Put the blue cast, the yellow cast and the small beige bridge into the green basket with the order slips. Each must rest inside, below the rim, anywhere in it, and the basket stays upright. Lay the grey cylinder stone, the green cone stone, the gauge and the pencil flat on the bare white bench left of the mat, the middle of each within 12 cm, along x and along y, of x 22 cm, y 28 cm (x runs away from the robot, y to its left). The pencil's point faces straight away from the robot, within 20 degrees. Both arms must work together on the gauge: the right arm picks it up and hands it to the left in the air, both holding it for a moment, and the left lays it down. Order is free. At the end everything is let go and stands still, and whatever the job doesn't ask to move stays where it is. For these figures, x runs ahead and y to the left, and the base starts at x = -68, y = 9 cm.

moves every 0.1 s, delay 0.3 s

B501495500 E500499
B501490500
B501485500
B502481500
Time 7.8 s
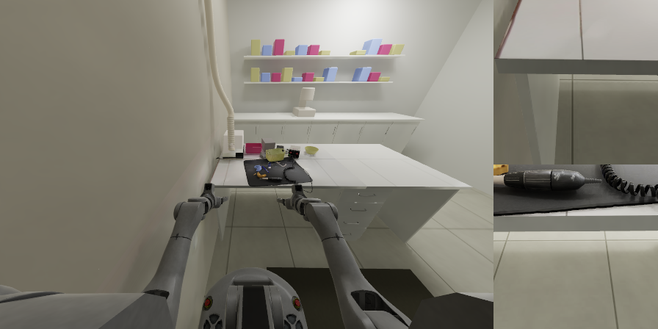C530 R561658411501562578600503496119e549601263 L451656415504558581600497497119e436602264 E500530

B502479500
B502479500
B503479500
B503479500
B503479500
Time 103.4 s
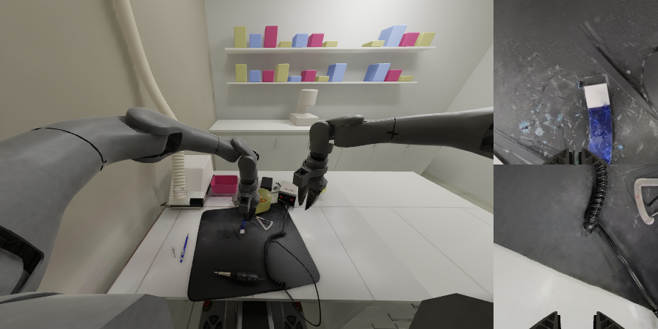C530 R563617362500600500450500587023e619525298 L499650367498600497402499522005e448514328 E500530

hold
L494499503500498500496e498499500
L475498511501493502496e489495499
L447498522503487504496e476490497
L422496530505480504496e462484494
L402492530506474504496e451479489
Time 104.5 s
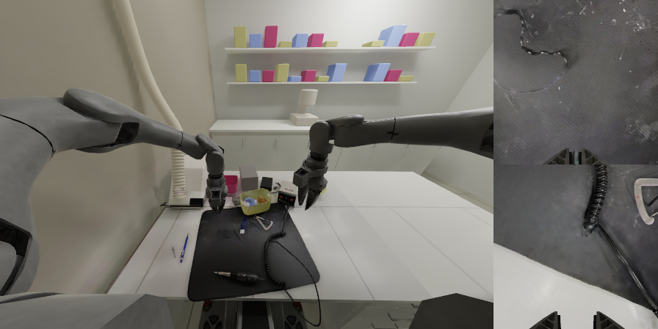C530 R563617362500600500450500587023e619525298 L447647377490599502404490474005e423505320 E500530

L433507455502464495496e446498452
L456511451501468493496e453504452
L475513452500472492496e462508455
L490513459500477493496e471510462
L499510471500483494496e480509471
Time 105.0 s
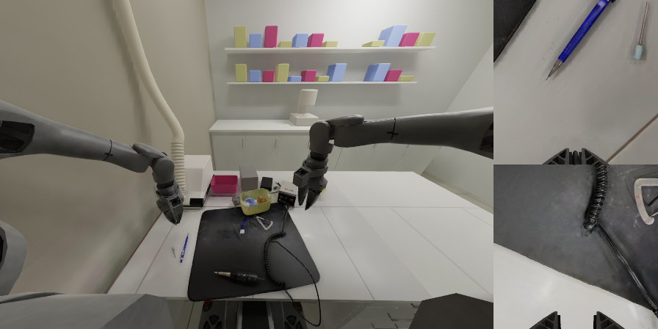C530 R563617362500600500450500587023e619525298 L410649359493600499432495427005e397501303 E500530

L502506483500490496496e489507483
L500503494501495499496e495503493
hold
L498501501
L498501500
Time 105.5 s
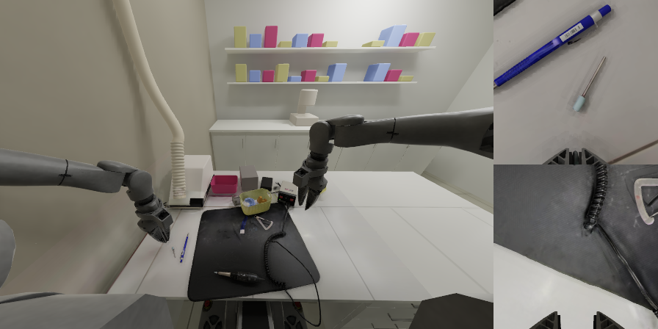C530 R563617362500600500450500587023e619525298 L407654342504600497457499410005e385505289 E500530

L497501500
L498501500
hold
hold
hold
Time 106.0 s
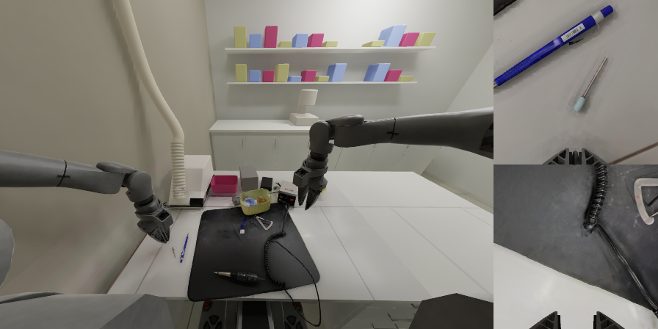C530 R563617362500600500450500587023e619525298 L407654343503600498458499409005e385505288 E500530

hold
L499510500
L499519500
L499516500
L499509498
L500503500499501500514
L500500501499501500513
L502500501500501500511e498504498
L502500500e497504496
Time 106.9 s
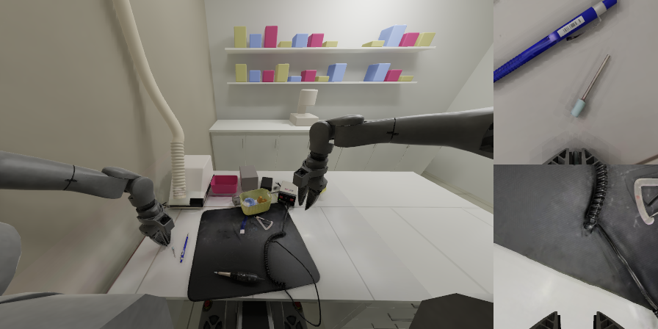C530 R563617362500600500450500587023e619525298 L406660342503600498458499409005e386507291 E500530

hold
hold
hold
L499494500
L500488501
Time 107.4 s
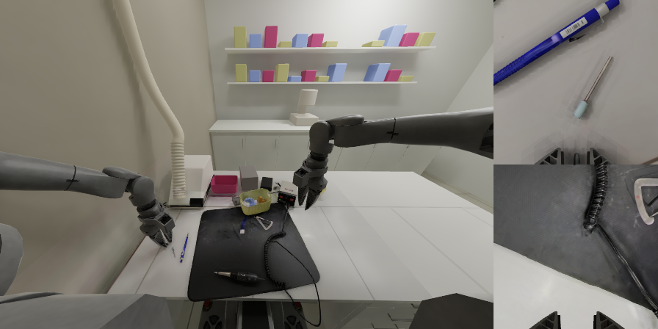C530 R563617362500600500450500587023e619525298 L406660343504600497458499409016e386507291 E500530

L501480503
L501475502
L502467503
L503460504
L503456507
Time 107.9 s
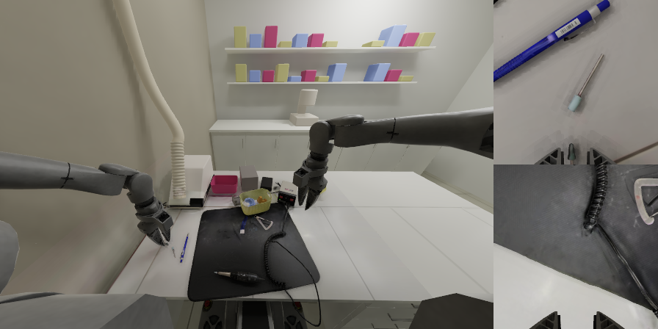C530 R563617362500600500450500587023e619525298 L405654342502600496457498410016e384506287 E500530

L503455507
L503472506502523499500
L503488506501546499500
L501498501499556499500e512484522
L499499498499558500500
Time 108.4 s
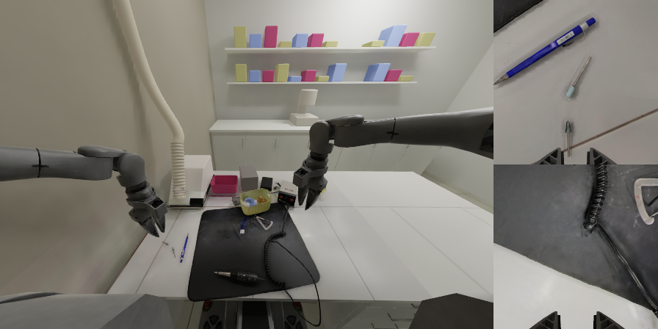C530 R563617362500600500450500587023e619525298 L406636343502600497448499415016e382502279 E500530

L499501493498559501500
L500501492498557501500
L501502492497532500500
L501502491497510500500
L499501498
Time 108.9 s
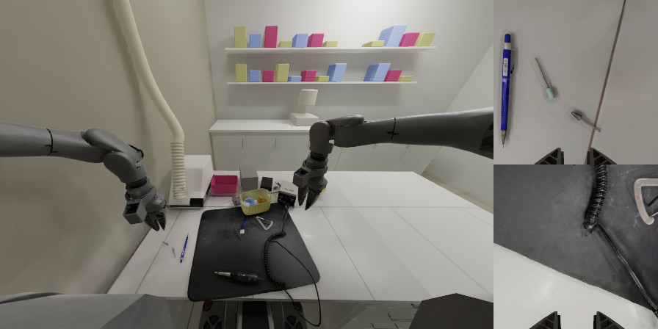C530 R563617362500600500450500587023e619525298 L404635346499600498400499499016e386497286 E500530

hold
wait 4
R495504501500498500500e498500502
R482514504500495501500e490498513
R466527507499491501500e478496525
R453535510498487500500e466495535
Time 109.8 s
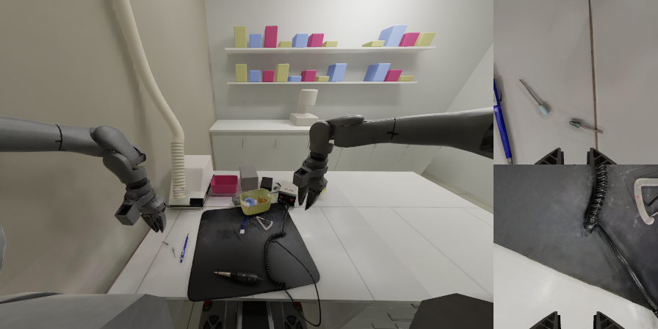C530 R562618362499600500450500586023e616525301 L405636344498600496400499507016e387496288 E500530

R447540511499485500500e457494539
R448541508500485500500e454495535
R453536507501487499500e455496530
R461527507502489499500e461497522
R475518503501493500500e474498513
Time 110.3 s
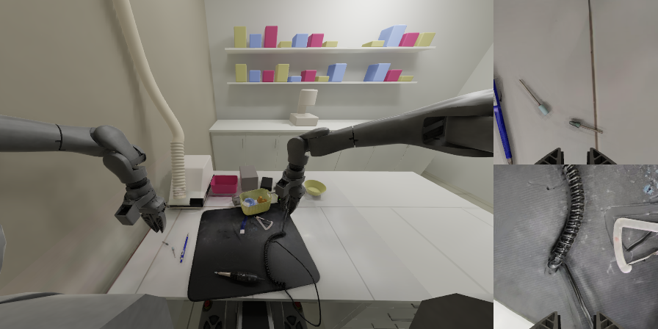C530 R544634366498600498435500576023e605523312 L405636344498600496400499508016e387496288 E500530

R489508500500497500500e488499506
R497502500
hold
hold
hold
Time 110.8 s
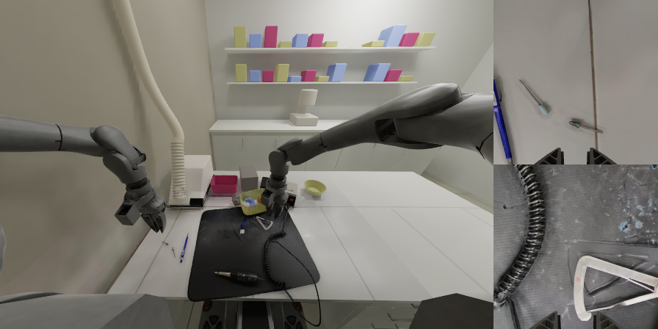C530 R531643369499600500426499567023e591522320 L405636344498600496400499508016e387496288 E500530

R498506498
R497512496
R497518494
R497520494
R498516496
R500514498
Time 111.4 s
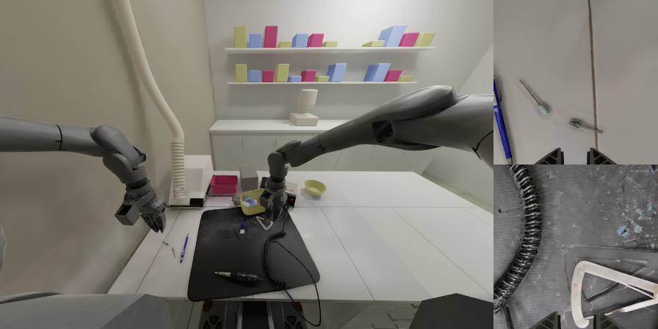C530 R530646368499600500426499568023e591523320 L405636344498600496400499508016e387496288 E500530

R501512500
R501511500
R501510500
R501508500
R501507501
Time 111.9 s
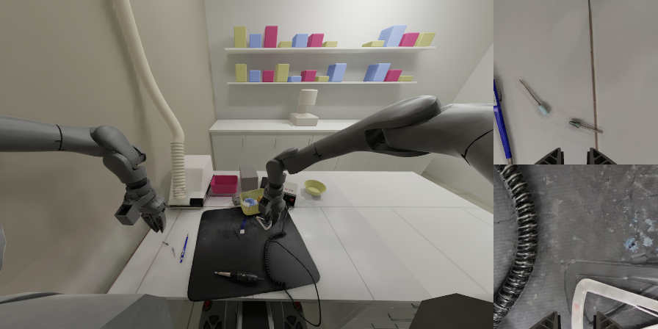C530 R528653366499600500426499568023e589527321 L405636344498600496400499508016e387496288 E500530

R502506502
R502507501
R502505501
R501504500
R501504501
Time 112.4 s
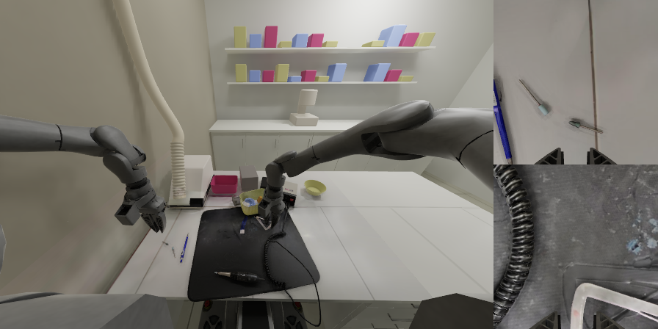C530 R528656366499600500427499568023e588529321 L405636344498600496400499508016e387496288 E500530

R501503501
R502502501
hold
hold
hold
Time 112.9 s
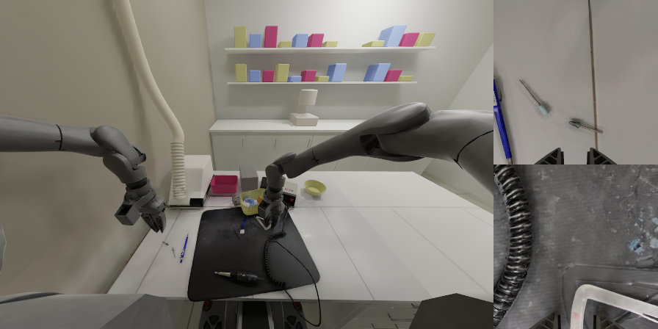C530 R528657366499600500427499568023e588530321 L405636344498600496400499508016e387496288 E500530

hold
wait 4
R500501500499499500500
hold
hold
hold
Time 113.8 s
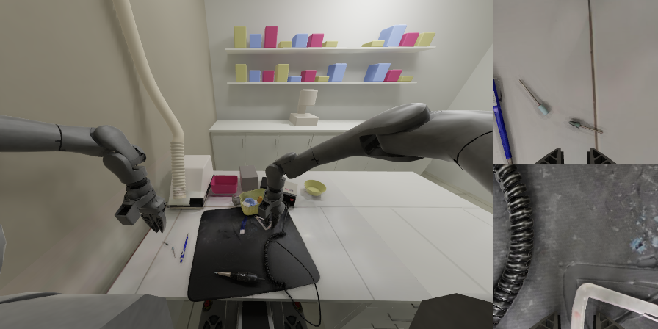C530 R529658366499600500426500567023e588530321 L405636344498600496400499508016e387496288 E500530

hold
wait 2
R499501499500500500477
R499501499500500500477
R499500500500500500492
R499500500500500500492
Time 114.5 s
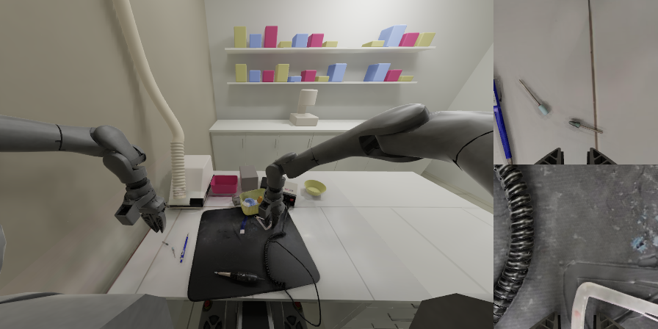C530 R529658366499600499426500567016e588530321 L405636344498600496400499508016e387496288 E500530

R500500500500500500492
R499494500
R499488499
R497473497
R495461495
R496472498500478501492
R498488501500455501492
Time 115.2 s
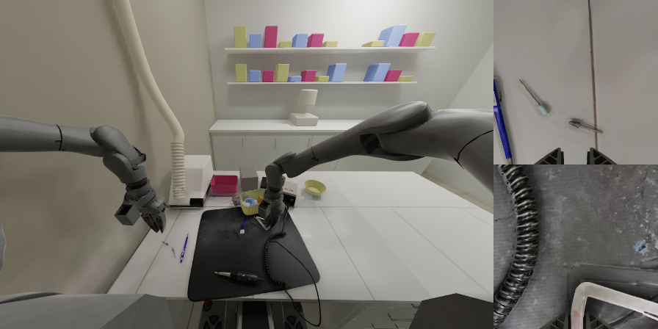C530 R529654365500600499425501567008e588528321 L405636344498600496400499508016e387496288 E500530

R502498500500445500492
R500498499500443500492
R500498498499468500492
R500498497498491500492
hold
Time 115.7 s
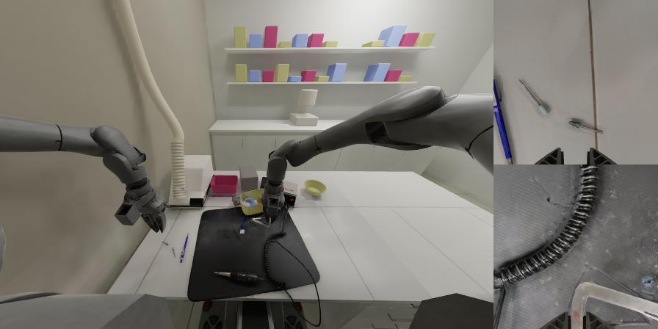C530 R527647365500600500400500501008e588523322 L405636344498600496400499508016e387496288 E500530

hold
hold
hold
hold
hold
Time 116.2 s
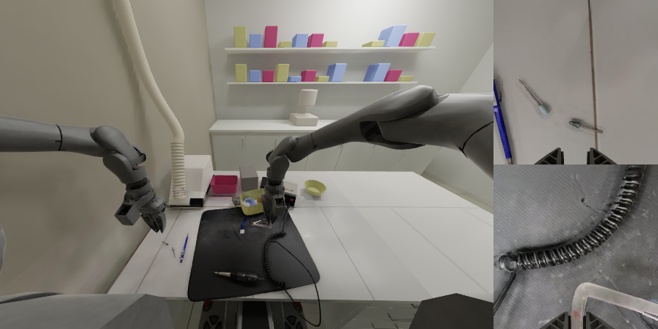C530 R528647364500600499400500493008e584523323 L405636344498600496400499508016e387496288 E500530

R493498502501498500492e495501502
R477494504501491500492e482504506
R457490506501483499492e464509510
R440487502501477499492e448513510
R430485493501474499492e440516507
R429485483500474499492e438517502
R437488476499477499492e442517497
R451491476498482499492e452514494
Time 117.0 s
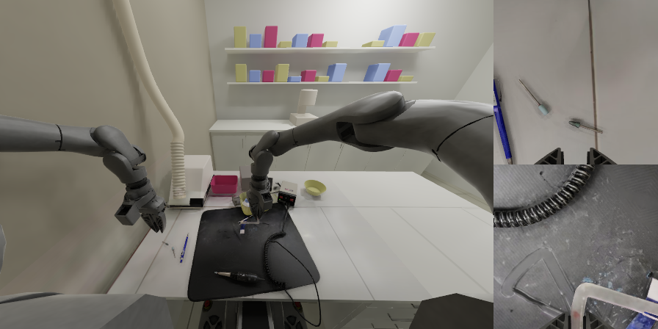C530 R504640366499600501407500464008e568527326 L405636344498600496400499508016e387496288 E500530

R471495483498488499492e469509494
R489499493500495499492e487504497
R497501498
hold
hold
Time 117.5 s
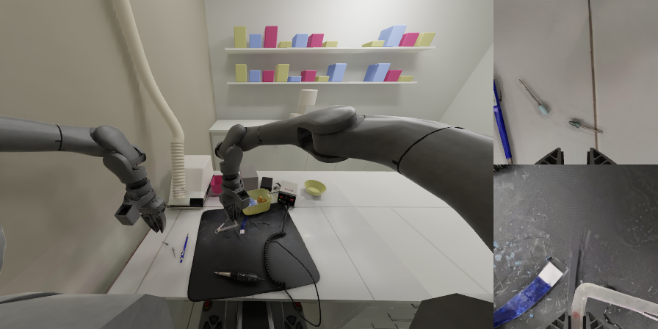C530 R483635358500600499419500441008e548532325 L405636344498600496400499508016e387496288 E500530

hold
L507500501500502499500e500501501
L525501503501510498500e501503504
L549502503503519498500e502506508
L569503499504526497500e503510511
L580502496505531496500e503513513
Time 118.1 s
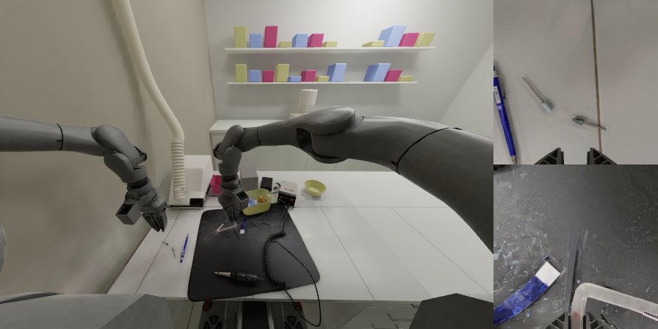C530 R483636358500600500419500441008e548532325 L409635346499600498401499513016e388497289 E500530

L585501491506532495500e503515514
L582499484506531495500e503516512
L573497481507528495500e502516509
L556497481506522496500e501514506
L535499485503513497500e500509504
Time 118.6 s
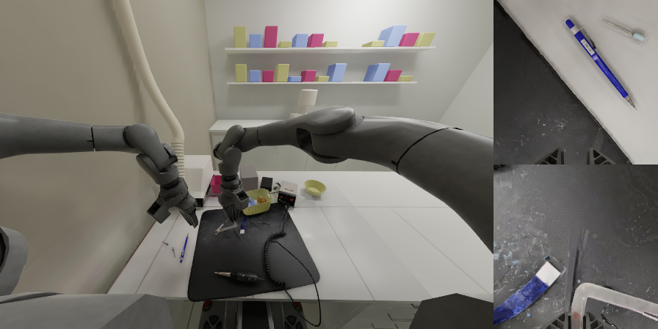C530 R483636358500600500419500441008e548532325 L448632349508599510420500561016e389502293 E500530

L514502491500505499500e501504502
L503502497
L501500499
hold
hold
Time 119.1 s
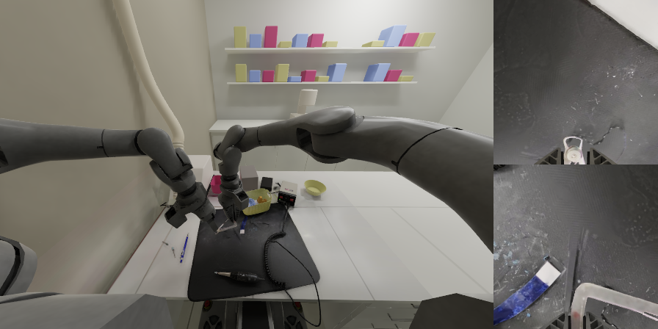C530 R483636358500600500419500441008e548532325 L464631344515598514434499575016e389506296 E500530

L502506501500500500520
L504511502500500500520
L504513504501500499511
L503512503
L503510500
L502507501
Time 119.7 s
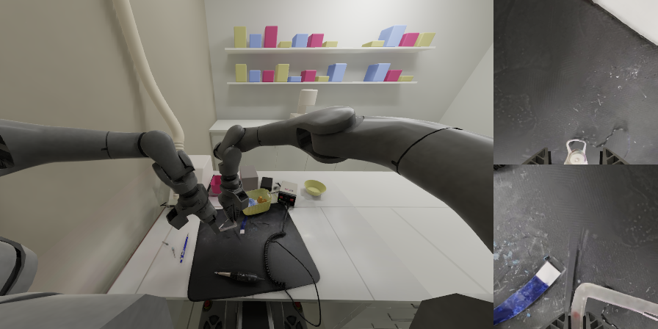C530 R483636358500600500419500441008e548532325 L465634345515598514435499576035e390507297 E500530

L502507502e505498506
L502507502e505498506
L503502506
L502502505
L501503503
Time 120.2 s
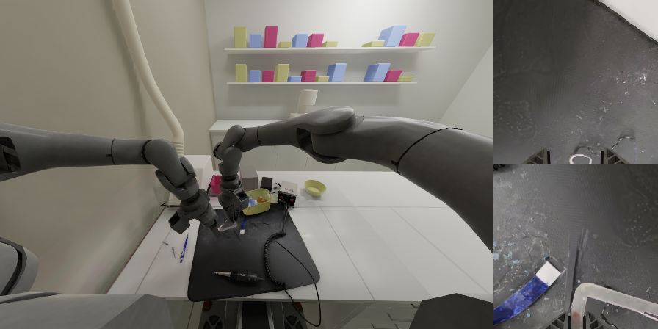C530 R483636358500600500419500441008e548532325 L465638343515598513435500576035e391508299 E500530

L501503502500500500465
L501502501500500500465
L500502501500500500484
L500502501500500500486
L500501501500500500486
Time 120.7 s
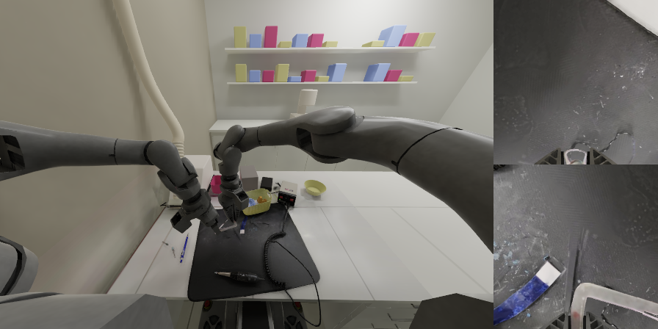C530 R483636358500600500419500441008e548532325 L466638345515598514435499576015e392508300 E500530

L500501501500499500486
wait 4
R500500499499500500514
R500500499499500500514
R500500499500500500512
hold
hold
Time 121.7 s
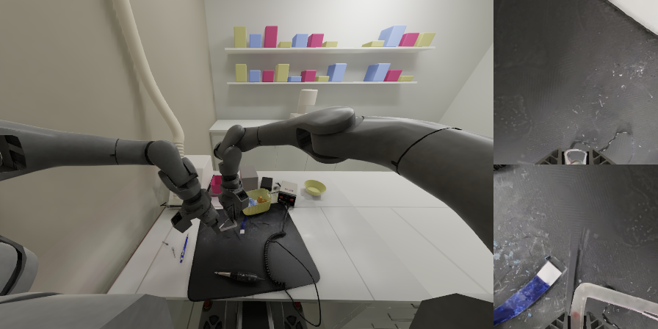C530 R483635358500600499419500441019e548532325 L466638345515598514435499576015e392508300 E500530

R501499502
R501499502
R500493501
R500486500
R500476501
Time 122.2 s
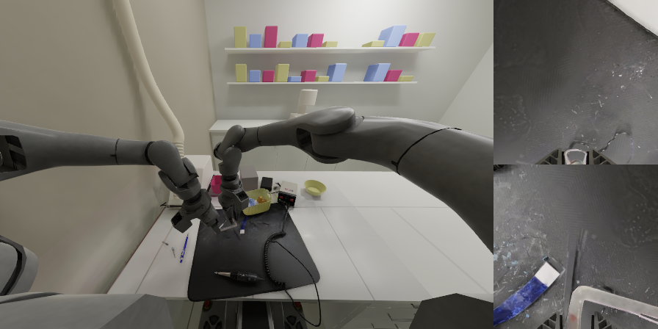C530 R483636358500600499419500441020e548531325 L466639345515598514435499576015e392508300 E500530

R501469501
R519466497
R537465492
R547463493
R549463493
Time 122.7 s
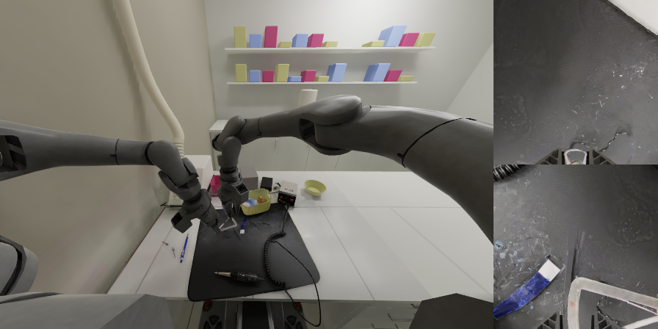C530 R483626357500600499419499441020e550526325 L466639345515598514435499576015e392508300 E500530

R530478497
R511492502
R503500501
R502501500
R502501500
